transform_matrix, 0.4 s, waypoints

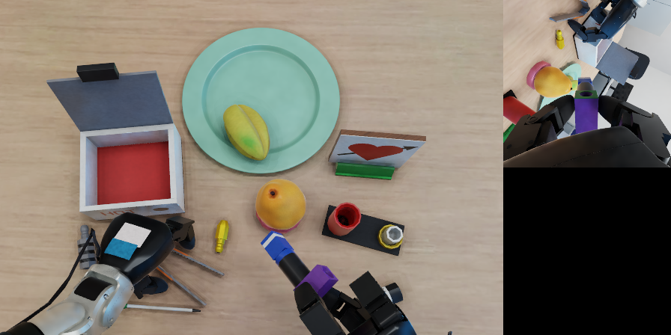R 162 -48 153, 75 56 -35, 1 52 85, 23, tips -7 65 133, -8 96 127, -46 39 61. L 204 133 13, -17 -26 -95, 85 -52 -1, 52, tips 6 53 126, 6 115 133, 44 45 57. Camera 145 10 728, 27 1 -96, -1 -100 -2
right matrix: -0.662 0.007 0.749 0.162 0.640 0.524 0.561 -0.048 -0.389 0.851 -0.352 0.153; gripper: 0.023; thumb: -0.007 0.065 0.133; index: -0.008 0.096 0.127; middle: -0.046 0.039 0.061
left matrix: 0.492 0.853 -0.174 0.204 0.811 -0.522 -0.263 0.133 -0.315 -0.011 -0.949 0.013; gripper: 0.052; thumb: 0.006 0.053 0.126; index: 0.006 0.115 0.133; middle: 0.044 0.045 0.057

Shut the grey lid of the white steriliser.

right matrix: -0.664 0.007 0.748 0.162 0.639 0.525 0.562 -0.048 -0.389 0.851 -0.353 0.153; gripper: 0.002; index: -0.008 0.097 0.128
left matrix: 0.494 0.853 -0.172 0.207 0.810 -0.523 -0.265 0.136 -0.315 -0.008 -0.949 0.027; gripper: 0.060
